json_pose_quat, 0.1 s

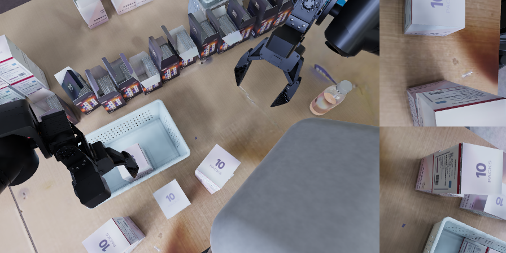R 306 -208 273, -20 47 -86, 93 37 -2, 92. L 301 205 192, -40 0 -92, -2 100 1, 92. Camera 164 72 882, 25 -16 -95, -53 -85 0
{"right": {"position": [0.306, -0.208, 0.273], "rotation": [0.223, -0.542, -0.798, -0.141], "gripper": 0.092}, "left": {"position": [0.301, 0.205, 0.192], "rotation": [0.204, 0.012, -0.979, -0.003], "gripper": 0.092}}

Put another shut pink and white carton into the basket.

{"right": {"position": [0.297, -0.188, 0.273], "rotation": [0.220, -0.472, -0.846, -0.114]}, "left": {"position": [0.289, 0.217, 0.202], "rotation": [0.187, 0.021, -0.982, 0.000]}}
